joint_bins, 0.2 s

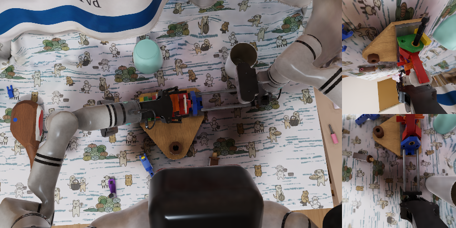R joints 44 83 -124 -79 -115 -84 -234, 337 -248 52, 1 0 -100, 100 5 1, 16. L joints -11 -111 101 92 98 65 89, 303 -14 139, 19 -86 -46, 95 5 29, 60. Camera 109 28 964, 20 -1 -98, -7 -100 0

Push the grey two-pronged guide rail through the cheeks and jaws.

128 128 128 128 128 128 128 0 127 125 130 126 130 126 129 227
